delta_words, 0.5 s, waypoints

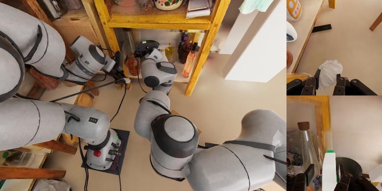R -42 540 698, -11 21 97, 99 5 10, 52. L -169 633 510, 45 89 4, 8 0 -100, 33. Camera 783, -8 85 52, 100 9 0

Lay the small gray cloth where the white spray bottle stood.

R right 1 near 1 tipaway 0 close 1 L close 1
